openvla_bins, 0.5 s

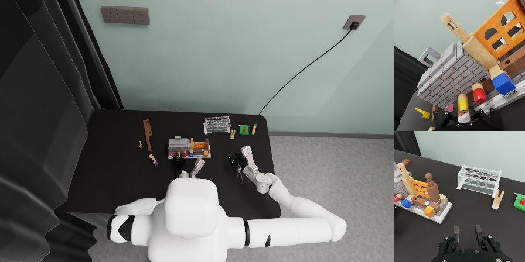R 204 135 1303, -44 -46 77, 88 -38 27, 29. L -107 150 1376, -24 -72 66, 69 35 63, 18. Camera 1309, 3 -53 -85

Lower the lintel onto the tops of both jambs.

128 128 128 128 128 128 107 128 129 128 127 127 129 117
